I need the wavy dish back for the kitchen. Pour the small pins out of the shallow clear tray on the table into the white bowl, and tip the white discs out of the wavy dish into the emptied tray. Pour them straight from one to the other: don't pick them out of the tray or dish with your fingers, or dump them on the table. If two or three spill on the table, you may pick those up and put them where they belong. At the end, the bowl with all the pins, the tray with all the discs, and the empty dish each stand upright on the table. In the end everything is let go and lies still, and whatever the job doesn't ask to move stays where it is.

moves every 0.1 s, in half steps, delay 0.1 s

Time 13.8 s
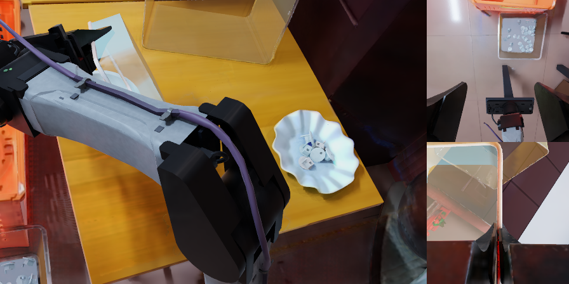C554 R501616368541522589450424541003 L421602296487589544595499530087

R563470532476516546497
R576492527472518546497
R577514517470516547497
R571520511469516549497
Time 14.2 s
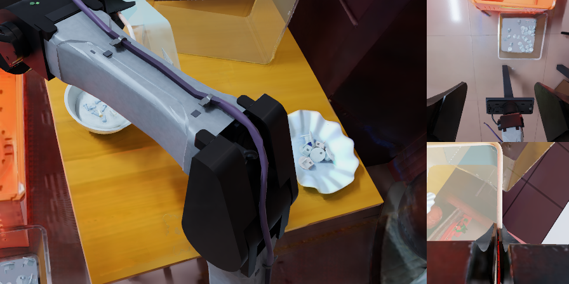C554 R509609374541535584471418549003 L421602296487589544595499530087

R570514506473516554497
R568504504477516558497
R568500498480516560497
R567494492484516563497
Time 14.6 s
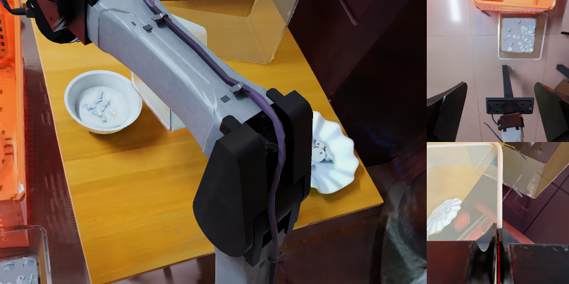C554 R520614378540554575493421561003 L421602296487589544595499530087

R568484484492516566497
R568480480496514568497
R568490478500512568497
R564502484502510570497
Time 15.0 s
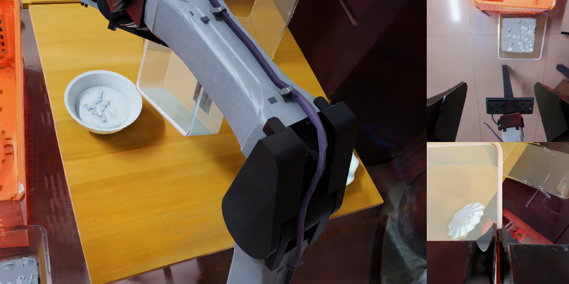C554 R532616378532567567518426565003 L421602296487589543595499530087

R555510493507508573497
R546508502511508575497
R538506505515508576497
R533504511519508576497
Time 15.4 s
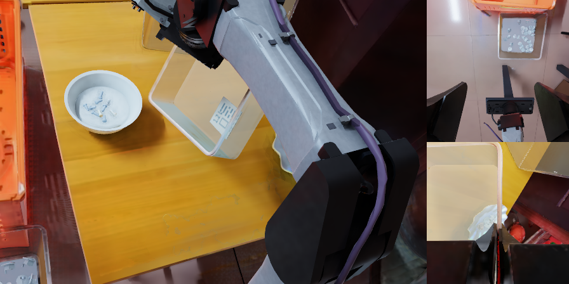C554 R547623375520576562542436565003 L421602296487589543595499530087

R527508513519508574497
R525508514519510574497
R518508518519510574497
R514508517519510574497
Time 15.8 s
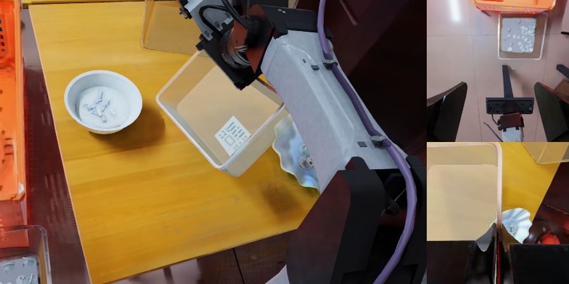C554 R558633374506579561564450559003 L421602296487589543595499530087

R508506517521510572497
R505502516521512572497
R497508516524512570497
R495512516524512568497
